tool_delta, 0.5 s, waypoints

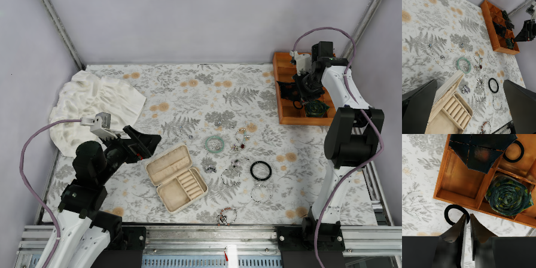R 345 845 635, -8 91 40, 95 -4 30, 6. L -176 727 416, 45 20 87, 73 -64 -23, 92. Camera 971, -2 86 51, 100 2 0

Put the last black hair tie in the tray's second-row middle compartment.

R544598514484515539494 L500500500500500500500
